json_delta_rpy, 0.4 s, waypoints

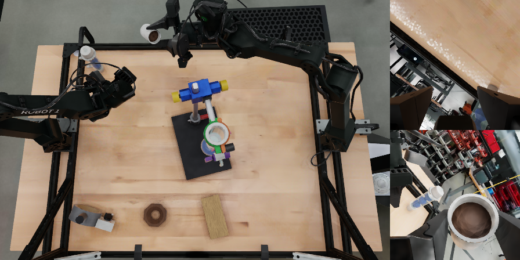R 250 116 281, 7 98 -20, 53 14 83, 38. L 208 262 83, 77 -6 -63, -37 77 -53, 57. Camera -160 -3 949, 21 1 -98, 0 -100 -1

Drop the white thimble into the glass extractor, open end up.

{"right": {"position": {"x": -10.6, "y": -16.7, "z": 58.3}, "rotation": {"roll": -3.5, "pitch": 14.0, "yaw": -11.8}, "grip": 0.00}, "left": {"position": {"x": 24.7, "y": 54.5, "z": 5.5}, "rotation": {"roll": 25.5, "pitch": -10.1, "yaw": -1.2}, "grip": 0.74}}
